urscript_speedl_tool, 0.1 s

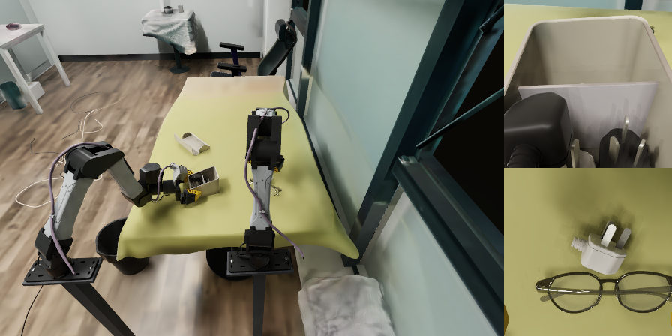R 51 725 826, 2 100 3, 89 -1 -46, 93. L -228 779 771, 94 19 30, 30 -1 -95, 94. Camera 815, 0 66 75, 100 0 0

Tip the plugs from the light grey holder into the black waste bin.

speedl(in_tool([0.003, 0.000, -0.007, 0.00, 0.00, 0.00]), a=5) # right
rq_move(0) # right
speedl(in_tool([0.003, 0.001, 0.001, -0.06, 0.00, 0.01]), a=5) # left
rq_move(92) # left
